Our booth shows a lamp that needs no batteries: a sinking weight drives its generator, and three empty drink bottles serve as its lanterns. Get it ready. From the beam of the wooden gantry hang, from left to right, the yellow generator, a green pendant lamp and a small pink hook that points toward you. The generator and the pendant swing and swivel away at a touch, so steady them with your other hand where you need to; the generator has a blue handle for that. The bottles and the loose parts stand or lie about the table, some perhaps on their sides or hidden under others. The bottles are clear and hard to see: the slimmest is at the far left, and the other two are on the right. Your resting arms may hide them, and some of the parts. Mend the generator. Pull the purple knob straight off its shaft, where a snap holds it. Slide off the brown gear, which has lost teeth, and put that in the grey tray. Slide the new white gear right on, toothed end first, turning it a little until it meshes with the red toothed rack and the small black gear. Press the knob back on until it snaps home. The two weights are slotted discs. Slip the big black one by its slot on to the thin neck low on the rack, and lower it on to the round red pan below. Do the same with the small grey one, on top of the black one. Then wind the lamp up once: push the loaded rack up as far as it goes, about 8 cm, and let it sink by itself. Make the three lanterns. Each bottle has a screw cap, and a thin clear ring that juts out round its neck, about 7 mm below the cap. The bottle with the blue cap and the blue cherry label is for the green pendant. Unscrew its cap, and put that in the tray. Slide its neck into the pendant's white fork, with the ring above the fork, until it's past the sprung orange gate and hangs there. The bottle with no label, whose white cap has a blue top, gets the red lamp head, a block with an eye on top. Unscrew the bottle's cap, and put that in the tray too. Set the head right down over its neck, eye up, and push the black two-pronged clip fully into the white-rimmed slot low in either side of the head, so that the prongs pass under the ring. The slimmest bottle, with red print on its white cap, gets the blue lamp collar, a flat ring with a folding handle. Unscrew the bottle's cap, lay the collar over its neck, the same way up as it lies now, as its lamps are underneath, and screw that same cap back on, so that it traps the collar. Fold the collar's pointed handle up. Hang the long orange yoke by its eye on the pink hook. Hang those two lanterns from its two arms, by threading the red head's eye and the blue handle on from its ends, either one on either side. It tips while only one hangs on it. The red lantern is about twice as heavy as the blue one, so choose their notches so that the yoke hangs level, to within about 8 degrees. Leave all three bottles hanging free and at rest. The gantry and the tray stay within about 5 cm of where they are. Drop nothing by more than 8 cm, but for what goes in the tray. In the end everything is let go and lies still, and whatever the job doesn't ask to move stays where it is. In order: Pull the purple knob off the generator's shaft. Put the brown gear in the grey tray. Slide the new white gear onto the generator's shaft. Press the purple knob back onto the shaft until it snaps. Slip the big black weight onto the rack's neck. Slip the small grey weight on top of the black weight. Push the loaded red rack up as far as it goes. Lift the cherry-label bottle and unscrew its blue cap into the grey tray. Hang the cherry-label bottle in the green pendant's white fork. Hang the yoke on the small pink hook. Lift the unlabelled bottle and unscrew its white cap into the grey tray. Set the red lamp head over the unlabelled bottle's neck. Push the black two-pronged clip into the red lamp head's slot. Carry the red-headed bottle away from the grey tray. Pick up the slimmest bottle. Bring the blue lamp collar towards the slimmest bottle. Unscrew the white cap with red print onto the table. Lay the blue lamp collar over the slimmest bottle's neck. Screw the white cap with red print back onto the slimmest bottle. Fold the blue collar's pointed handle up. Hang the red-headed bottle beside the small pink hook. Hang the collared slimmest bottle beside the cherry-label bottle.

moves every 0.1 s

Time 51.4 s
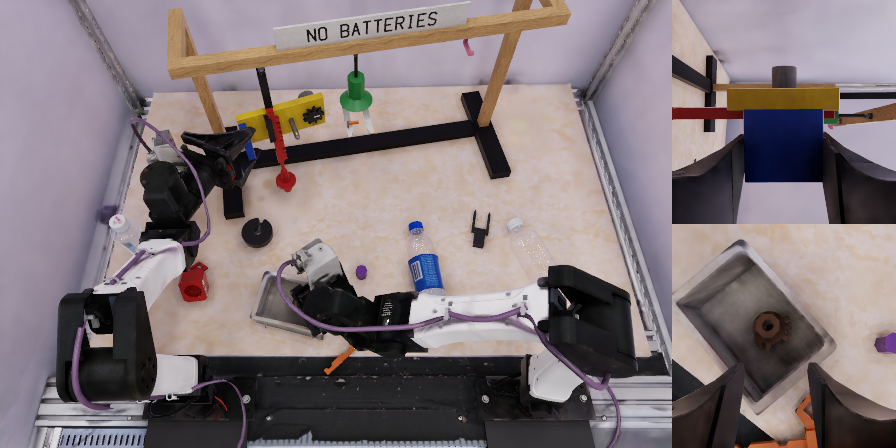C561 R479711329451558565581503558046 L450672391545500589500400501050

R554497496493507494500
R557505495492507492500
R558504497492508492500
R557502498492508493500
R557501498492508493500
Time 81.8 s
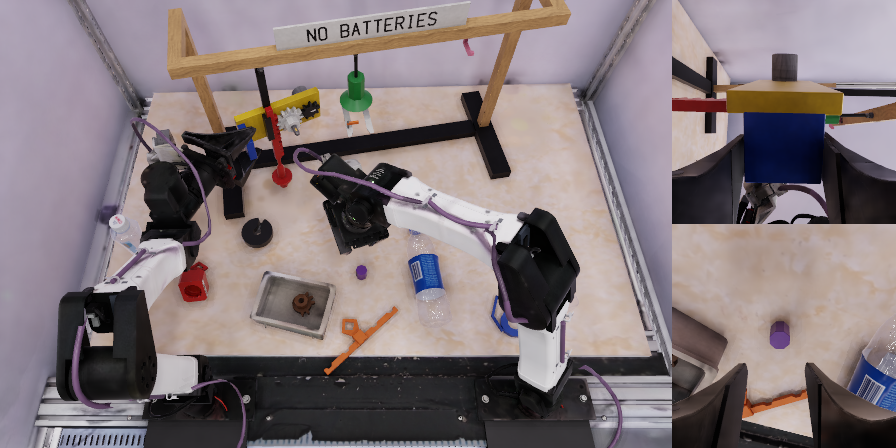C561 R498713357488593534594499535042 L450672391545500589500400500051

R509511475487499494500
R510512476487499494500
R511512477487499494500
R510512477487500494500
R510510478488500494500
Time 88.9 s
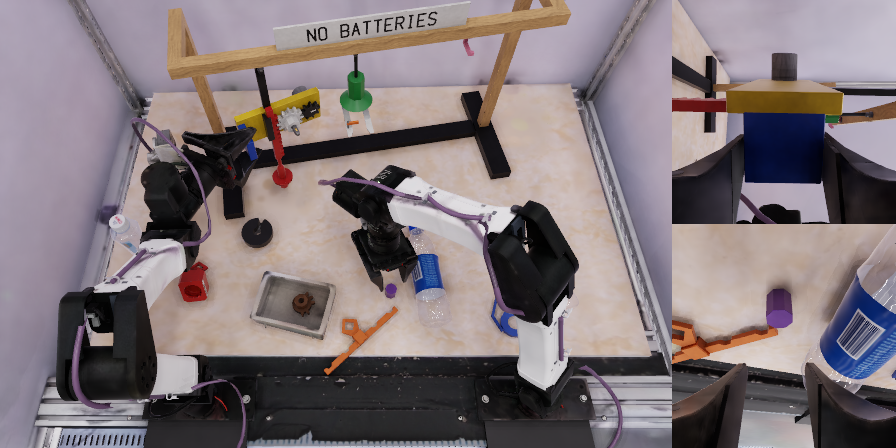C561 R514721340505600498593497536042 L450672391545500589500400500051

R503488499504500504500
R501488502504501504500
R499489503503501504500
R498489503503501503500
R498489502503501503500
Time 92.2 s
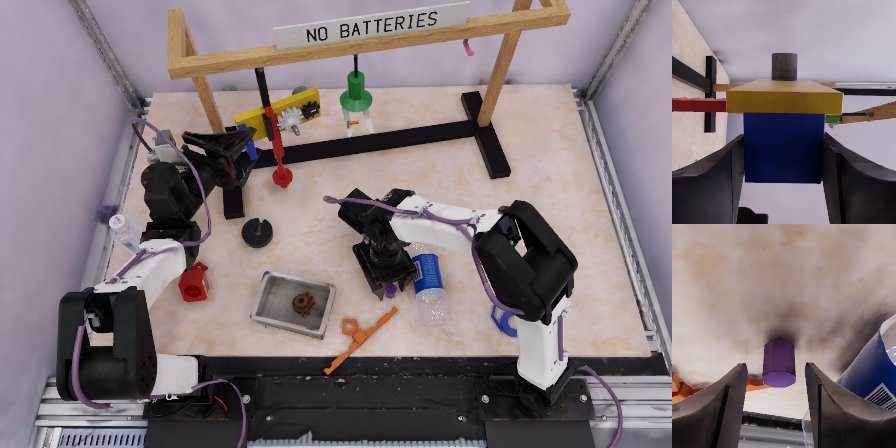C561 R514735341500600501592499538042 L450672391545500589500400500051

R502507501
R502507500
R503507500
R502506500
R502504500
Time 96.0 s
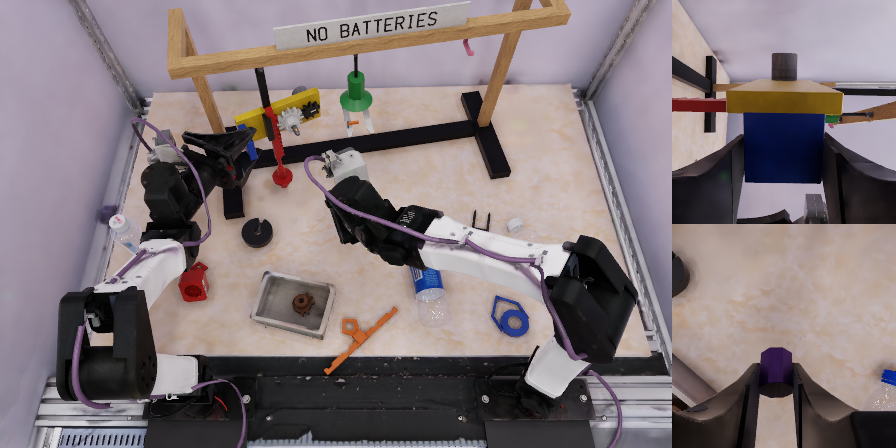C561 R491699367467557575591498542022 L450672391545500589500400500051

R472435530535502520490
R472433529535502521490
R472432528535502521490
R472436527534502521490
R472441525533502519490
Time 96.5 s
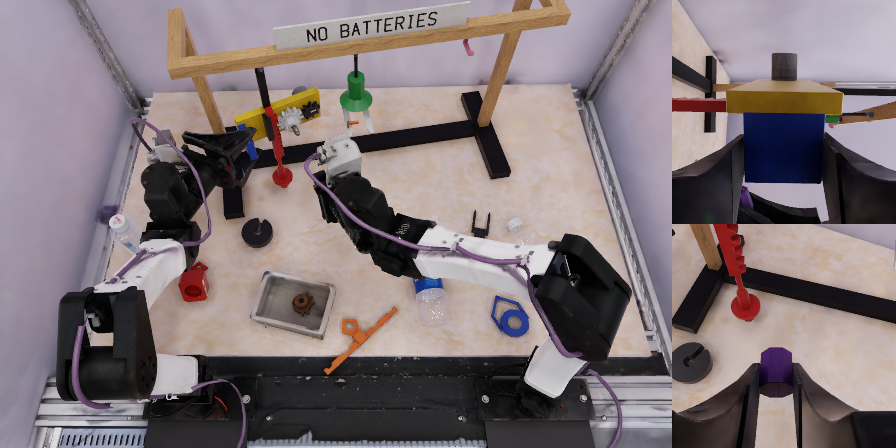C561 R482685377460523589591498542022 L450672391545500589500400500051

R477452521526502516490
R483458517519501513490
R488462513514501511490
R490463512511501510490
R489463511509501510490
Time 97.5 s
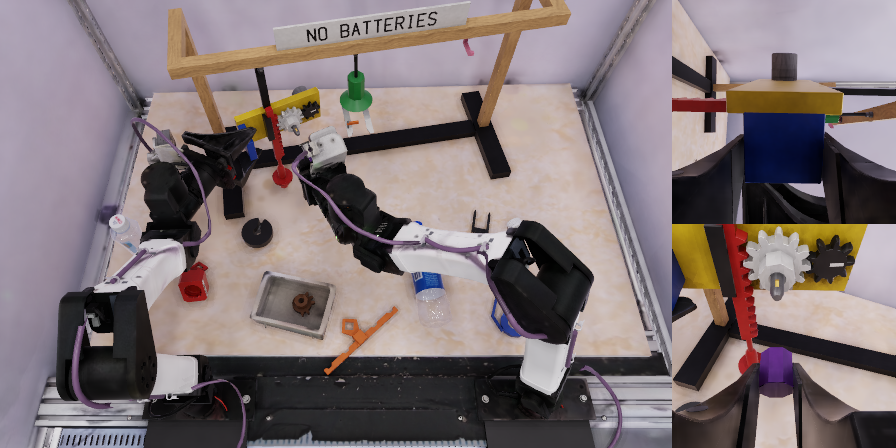C561 R475680386460504591591497540022 L450672391545500589500400500051

R496471505506500508490
R496471504506500508490
R495471503506500508490
R495471503506500508490
R496474503505500507490
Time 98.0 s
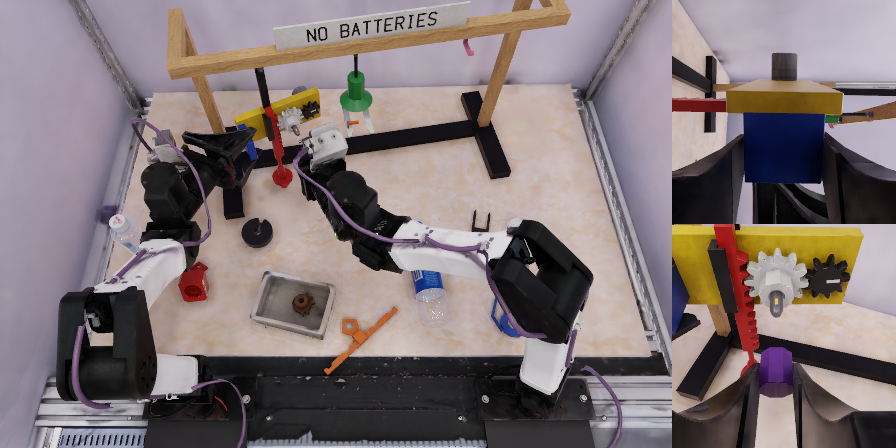C561 R475678386460501592592498540022 L450672391545500589500400500051

R497483501503500505490
R499493500
hold
hold
R500502499
hold
R500502499
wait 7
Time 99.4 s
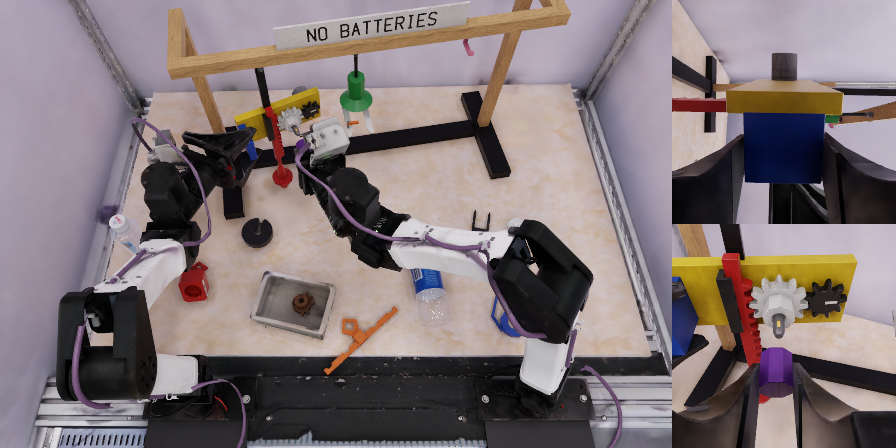C561 R474673387460496592592501540022 L450672391545500589500400500051

hold
hold
hold
hold
hold
R499499504501499500508
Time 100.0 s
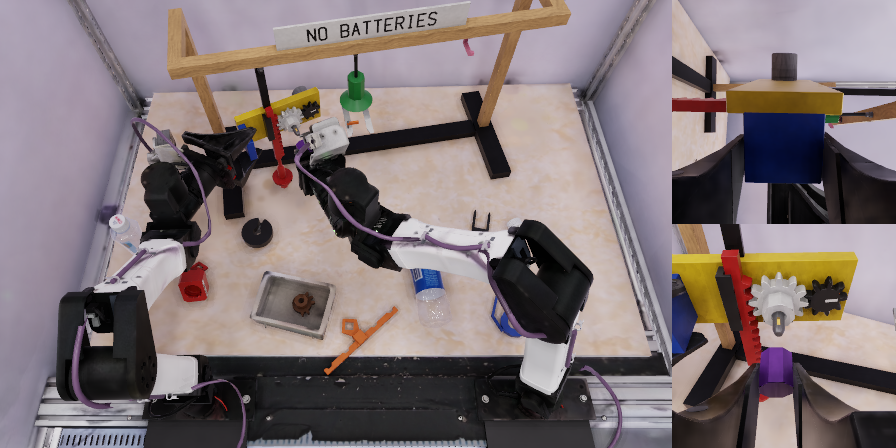C561 R474673387460497592592501540022 L450672391545500589500400500051

R498499507
R496499509
R496499509
R495499510
R495500511
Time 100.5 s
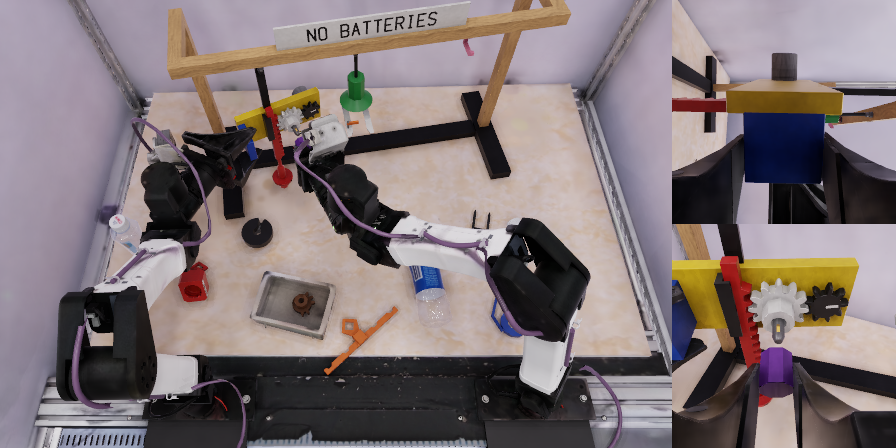C561 R474673388460496591591501540022 L450672391545500589500400500051

R495500512501499499500
R495501512
R496502509
R497502506
R498501504
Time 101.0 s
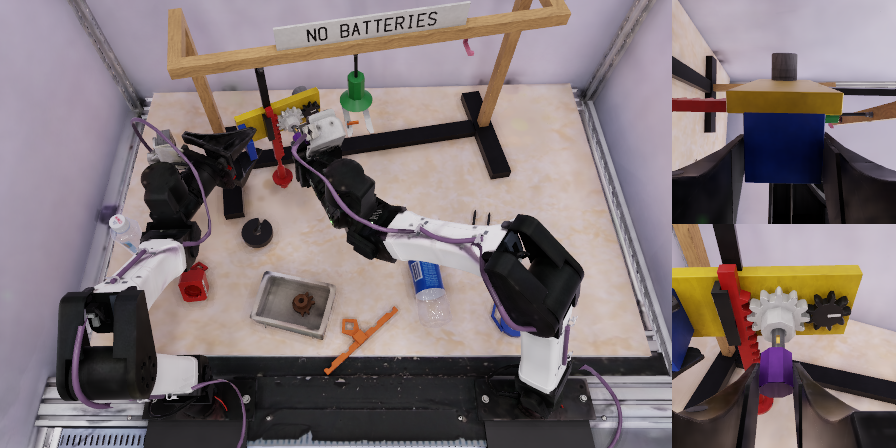C561 R473673391459496591591501541022 L450672391545500589500400500051

R498501504
R499501504
R499501504
R499501504
R499500503
hold
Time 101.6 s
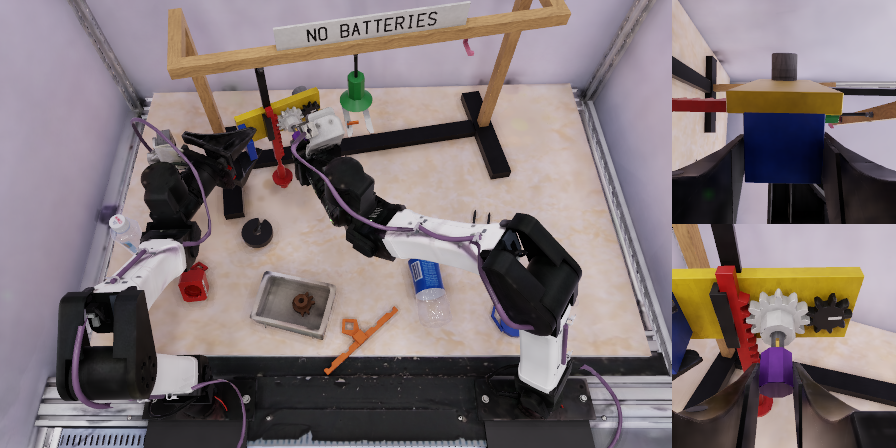C561 R472673392459496591591501541022 L450672391545500589500400499051

hold
hold
hold
R499500502
R497500505
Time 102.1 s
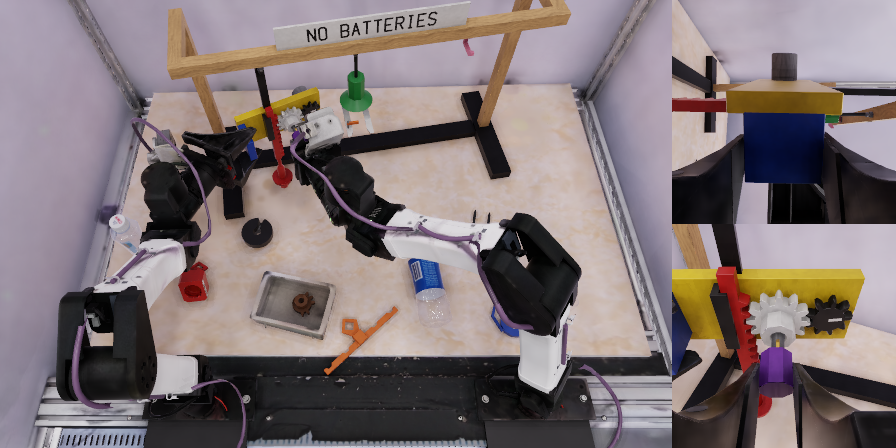C561 R472673392459496591591500541022 L450672391545500589500400499051

R497500506
R497501506
R497502506
R497502505
R496502507
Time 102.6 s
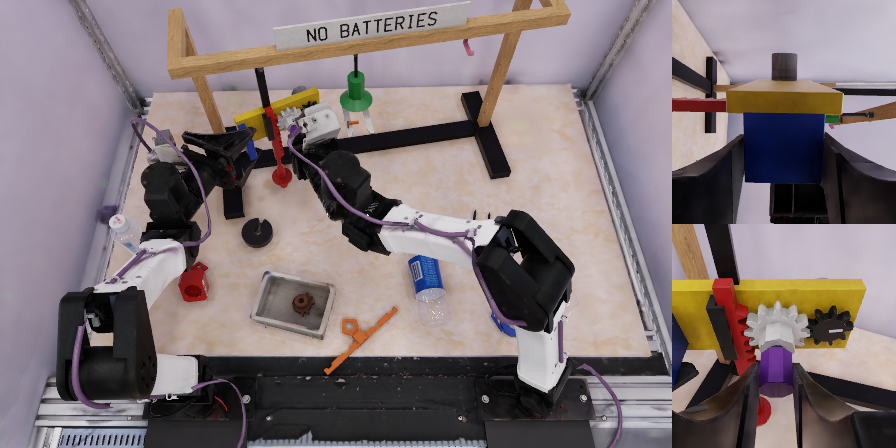C561 R471672395459495591591500541022 L450672391545500589500400499051

R496502507
R497502506
R497501506
R496501507
R496501507
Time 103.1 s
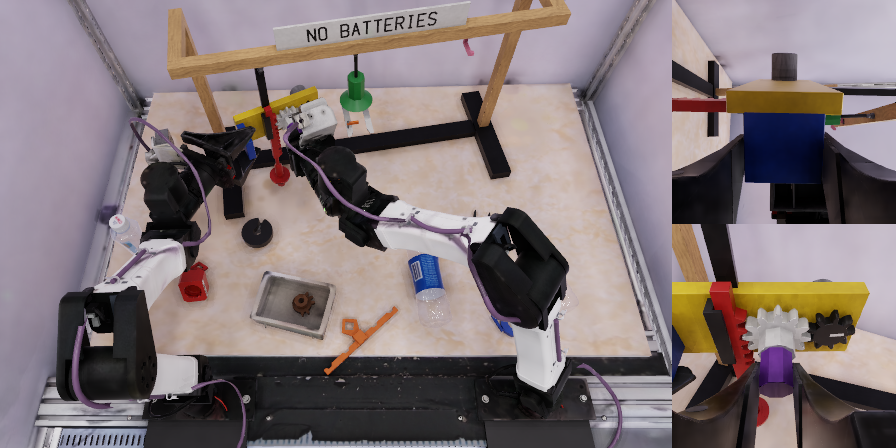C561 R470672397459496591591499541022 L449672392544499590502400498051

R498500506
R500500500500500500500 L502500498497502497490
L502500498497502496490
L502500498497502496490
L503500498497502496490
R500500500500500500521 L503501498497502497490
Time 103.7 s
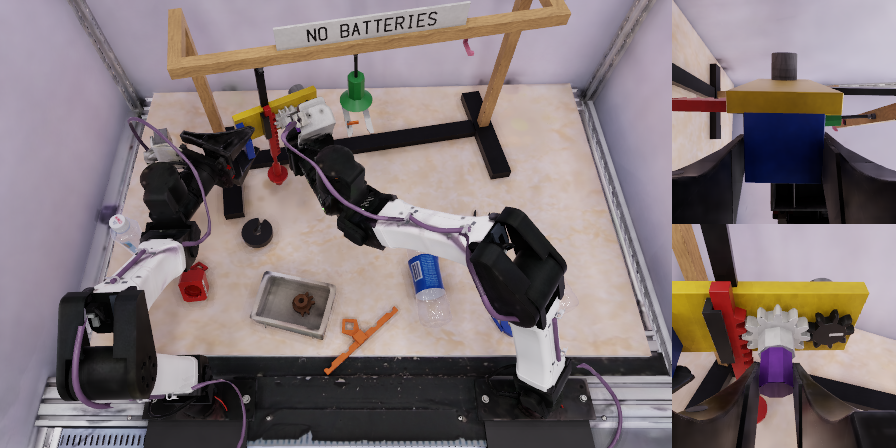C561 R469673397459496591591499541024 L450672391544499590502400498051

R500500500500500500521 L503501498497502497490
R500500500500500500516
R503500503
R504500503 L498499501
R504500503 L498500502
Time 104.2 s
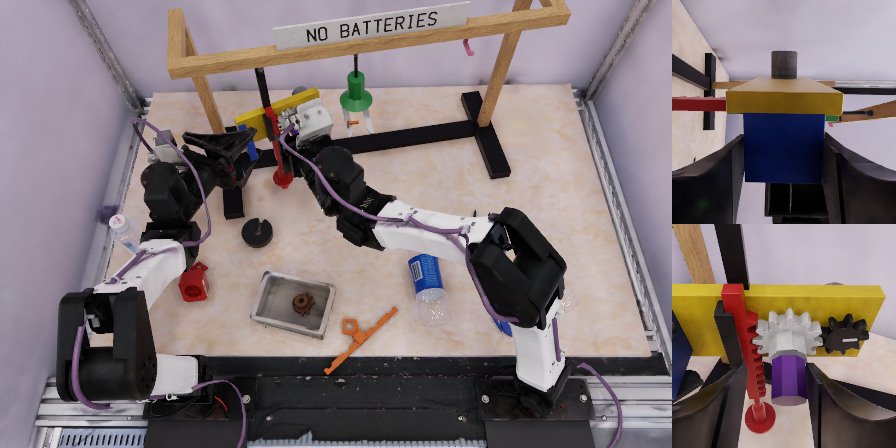C561 R468673396457497590590499543042 L451672391546500589499400500051

R504500503 L498500502
R504499503 L498500502
R503499502 L497499503502497503490
R502499501 L496499504503497504490
L496499504503497504490
L496499504503497504490
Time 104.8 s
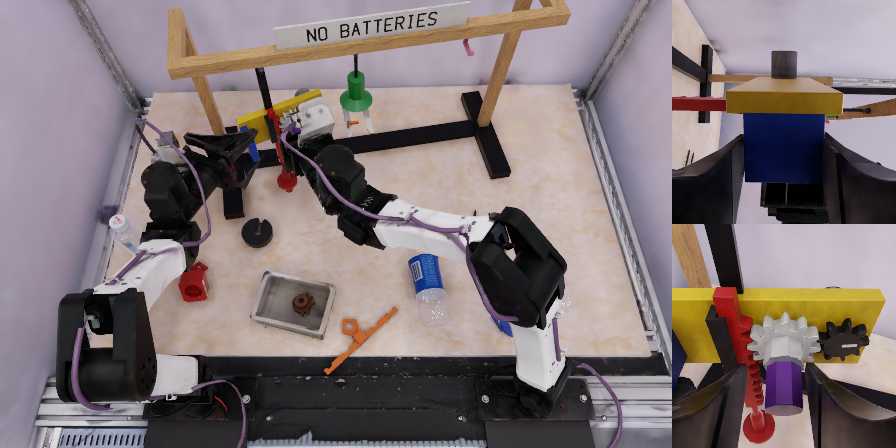C561 R469673397458497591591499542042 L451672390548501588497400503051

L496499503503497504490
L497499503503498503490
L498499502502499502490
hold
hold
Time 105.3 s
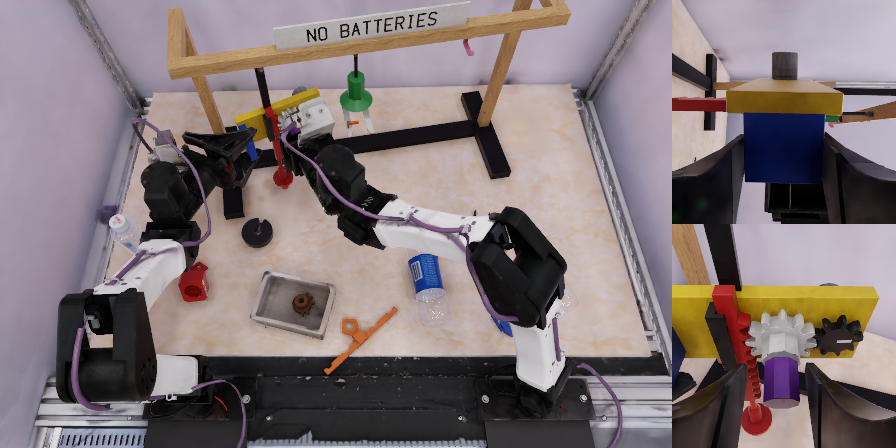C561 R469673397458497591591499542042 L450672391545500589500400500051

hold
hold
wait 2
R505502489 L500499501500504500490
R511504478 L500499502500508499490
R516505467 L499499503499512499490
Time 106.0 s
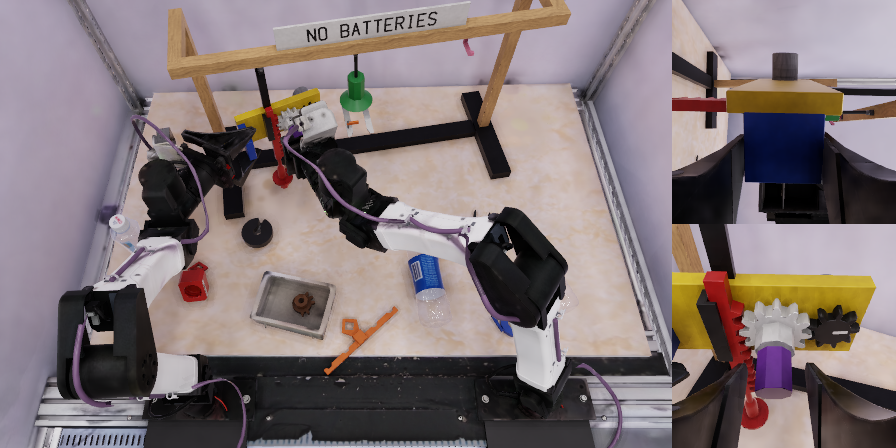C561 R471676396460498591591498540042 L450672391548500588501400500051

R521499460 L500499502499515499490
R520484458502499503500 L500499501498515499490
R519479462503499505500 L501499500498514498490
R519482469503500504500 L502499499498512498490
R517489475502500503500 L502499498497510498490
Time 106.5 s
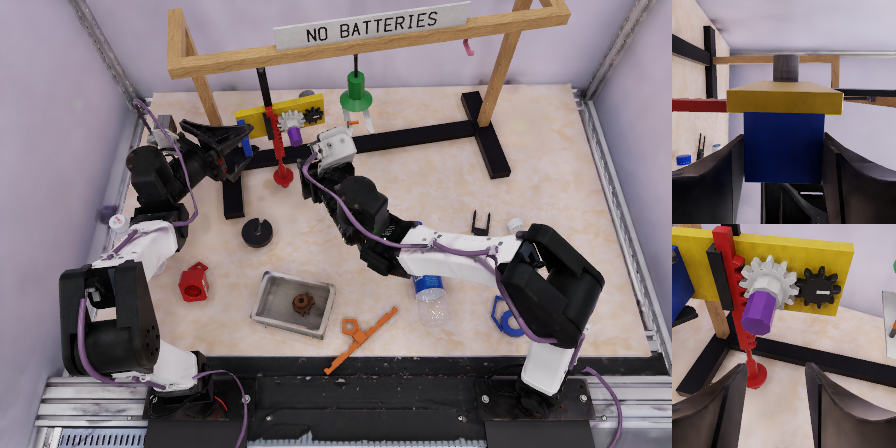C561 R478676384460498591591498540042 L449672393561501579501400500051

R515495478 L502499498497508498490
R513495481 L502499497497507498490
R511494483 L502499498498506498490
R509492484 L502499498498505498490
R508493484 L501499499498505498490
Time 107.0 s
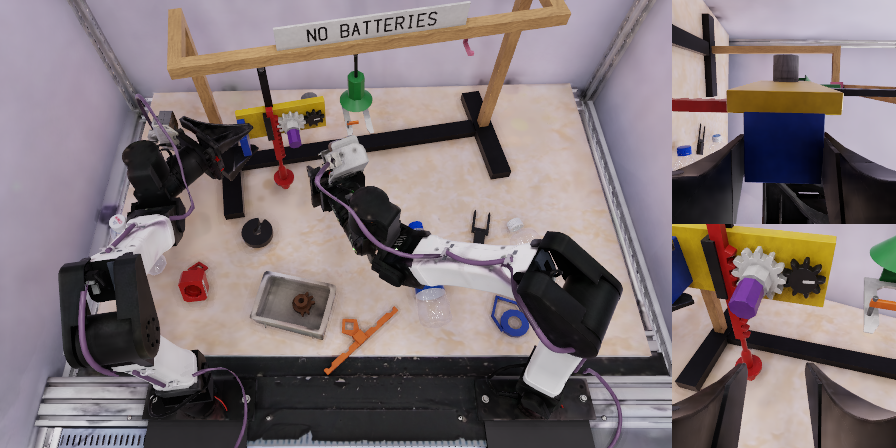C561 R482676380460497592592499540042 L449672393565502576501400501051

R508495484 L501499499498505498490
R509496484 L501499499498505498490
R507496486 L502499498498504498490
R505495488 L502499498498503498490
R502495490 L502499498498502498490
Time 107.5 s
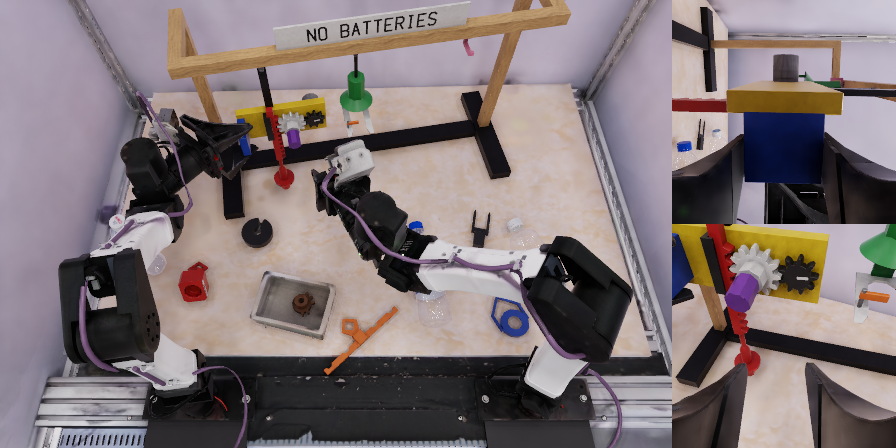C561 R484675378460497592592499540042 L449672393567502574501400501051

R502497491 L502499498498502498490
R502497491 L501498498
R502497491 L501499499
R501496492
R500496495
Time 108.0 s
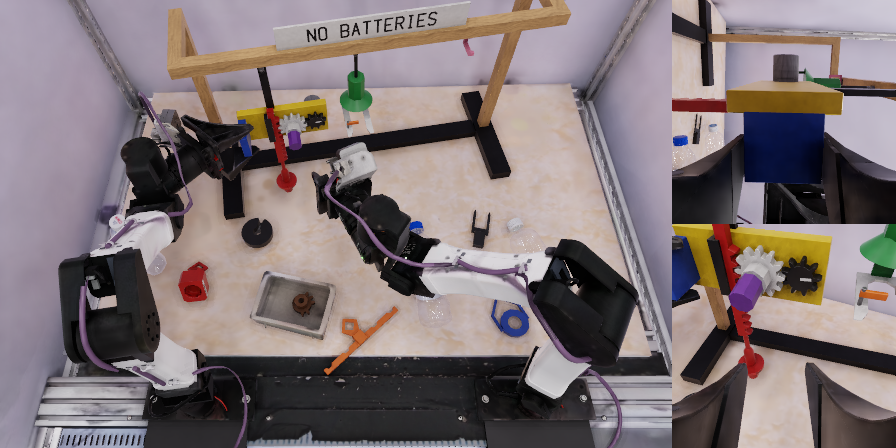C561 R484675376459496591591499541042 L449672393568502573499400504051

hold
R500503500
R500504501 L499498501
R500504501
R500503501
R500503501
R500503501
R500503501
R500503500
R500502500
R500502501
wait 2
L500498500501500500526
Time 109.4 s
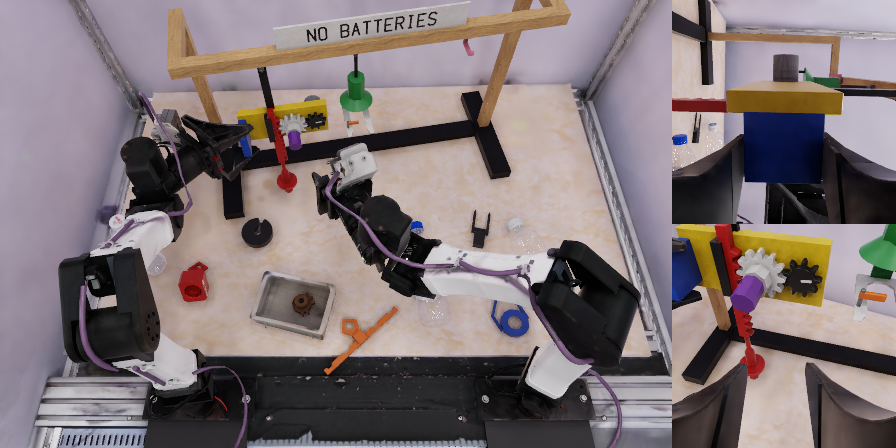C561 R484674375459496591591499541042 L449672393569502572499400504051

L500499500501500500526
L500499500501500500525
L502500499
L503500498
L503500499
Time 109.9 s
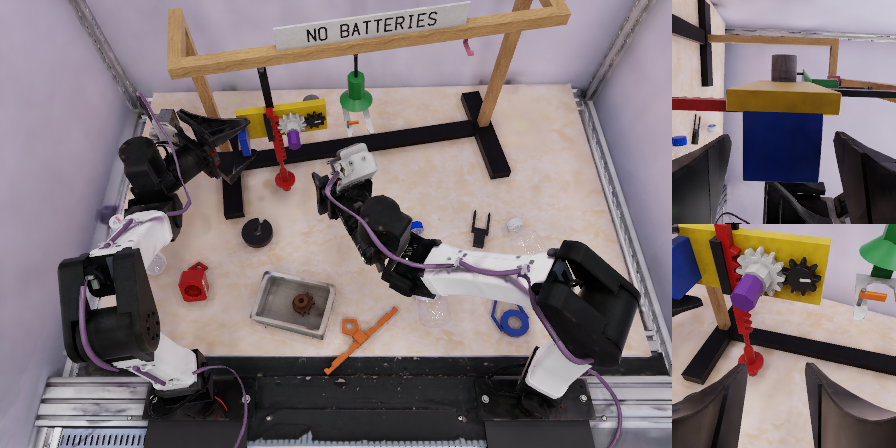C561 R484674375459496591591499541042 L449672393568502573499400504075

L503500499
L502500499
hold
hold
hold
hold
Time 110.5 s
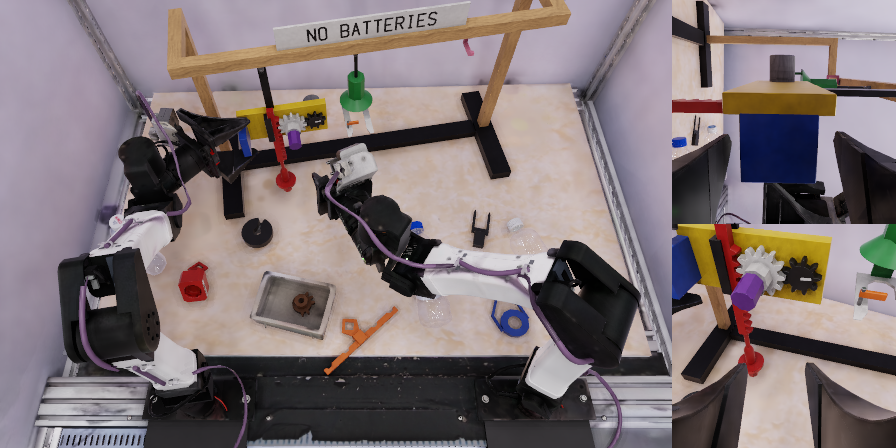C561 R484674375459496591591499541042 L449671393568501573499400503075

L501502499
L501502499
L501502499
L501502499
L500502499
L500502499
L500502499
L500502499
L501502499
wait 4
R509505499495502499500 L490500489500500500511
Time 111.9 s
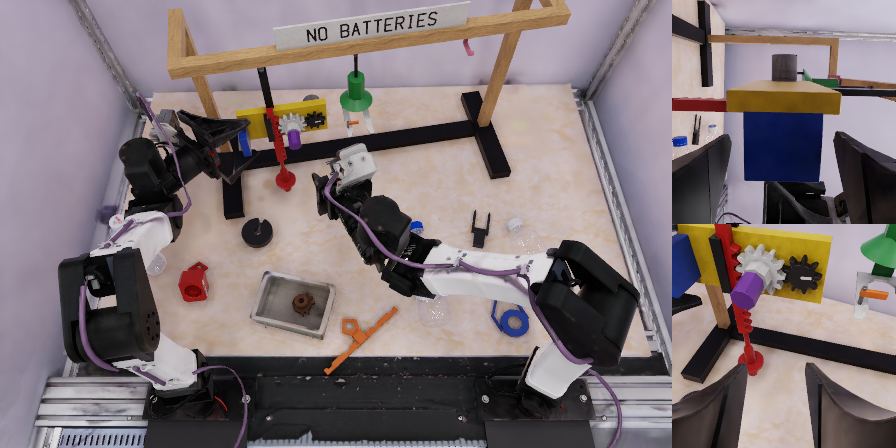C561 R484675375459497591591499541042 L449672393568502573499400504077

R518510499490504499500 L480500478500500500511
R523512498488504499500 L475498472500500500508
R533512497485507501500 L471493466506501505500
R541512497483509502500 L474491462510504509500
R535512497486508501500 L484496469508505509500
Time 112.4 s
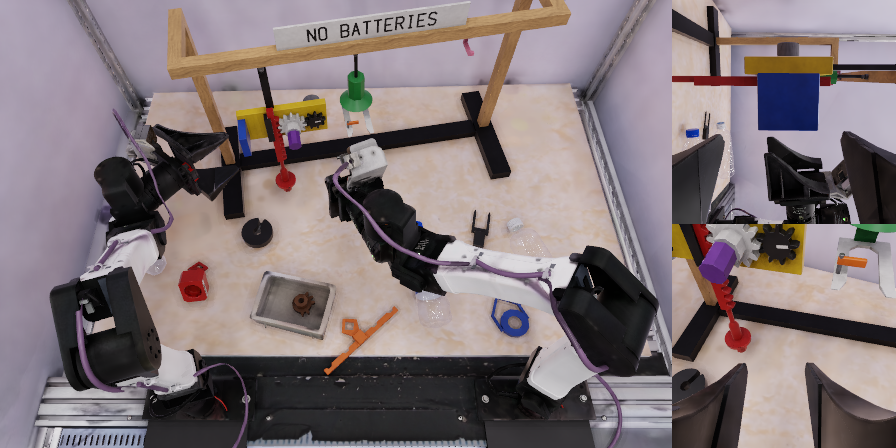C561 R491678375463510592593502537042 L439672384566501575502400500086

R537520496484508500500 L493502477510506512500
R539527495481508499500 L501506484511507516500
R545531495478509498500 L503510486514508519500
R548531493477510498500 L503511487516507521500
R546530491477509499500 L503512488518507522500
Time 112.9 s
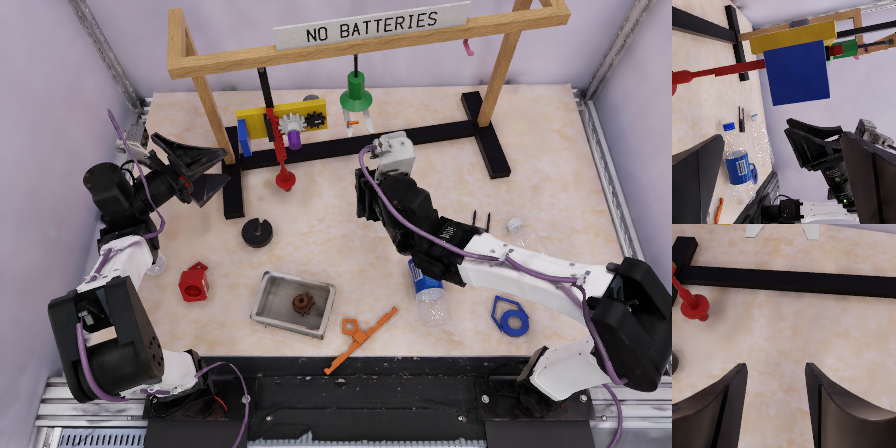C561 R505686375474530592597505526042 L438675380569503572520403485086

R544530489476509499500 L502513489518506523500
R543528490476509500500 L502517489518506523500
R542524490477509500500 L503519489518506523500
R541519490478509501500 L503522489518506523500
R540517490479508502500 L503524489518507522500
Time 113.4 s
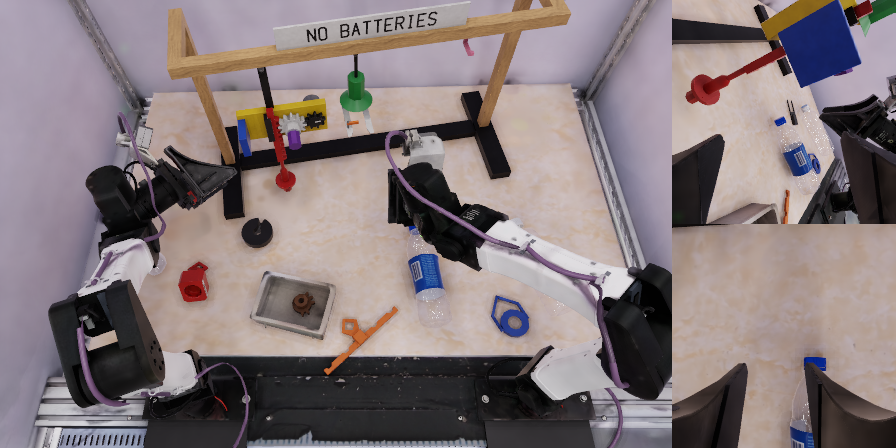C561 R520697373486554583599506513042 L438681379571506570541415466086

R540516489479508502500 L502525489519507523500
R540516489479509502500 L503526489519507523500
R538516489479509502500 L504527490519507523500
R537517489479509501500 L505528490519507522500
R538520489478508501500 L505529490520507522500
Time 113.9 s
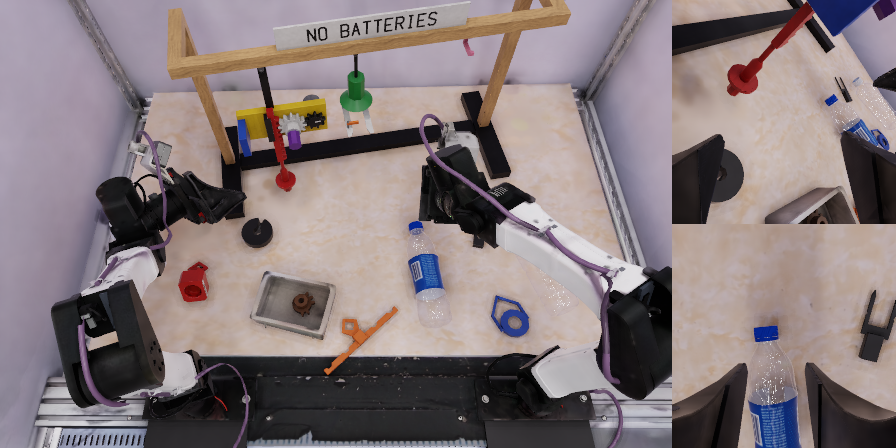C561 R538704372496574567600507498042 L438693376573512568559440447086

R538524488477508500500 L504531491520507523500
R538525488477508500500 L503532493521507523500
R537524487477508499500 L502534496522506524500
R524515489483505500500 L500525499516504517500
R522513489485503499500 L499526500515504516500
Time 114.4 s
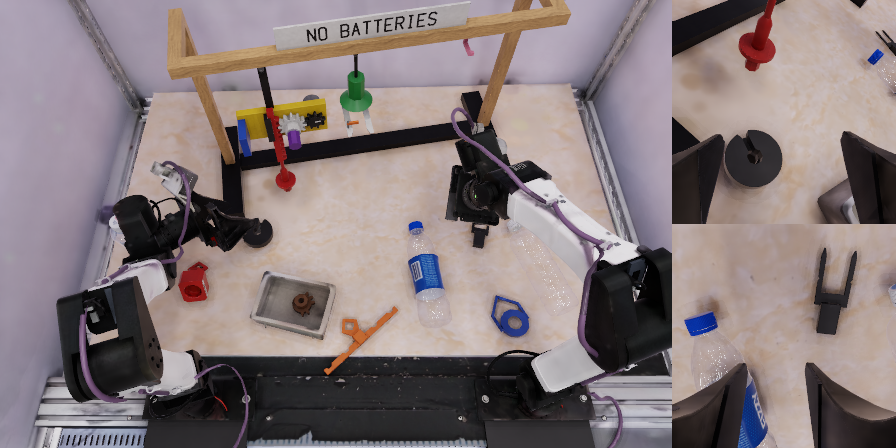C561 R551712370503588547599504485042 L440705373574516565566467433086

R520511489486502499500 L499523501514503515500
R523511492486503499500 L500524500514504515500
R518509493489503499500 L501519499510503511500
R515508492490502499500 L500514501509503509500
R511505492492501500500 L499512501509502508500
